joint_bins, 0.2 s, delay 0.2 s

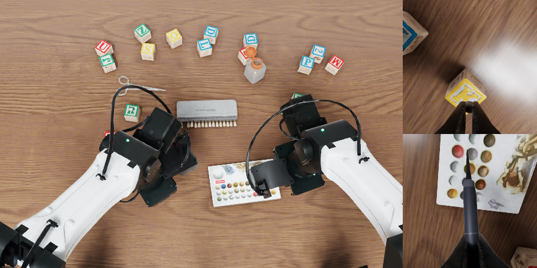R joints 18 89 53 -51 -4 -93, 245 -166 65, 3 7 -100, 94 33 6, 8. L joints -31 87 53 -50 4 27, 226 106 71, 5 -12 -99, -84 -54 2, 7. Camera 21 36 910, 35 -2 -93, -1 -100 2

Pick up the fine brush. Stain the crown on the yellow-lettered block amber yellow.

128 128 128 128 128 128 0 128 131 128 128 128 128 0
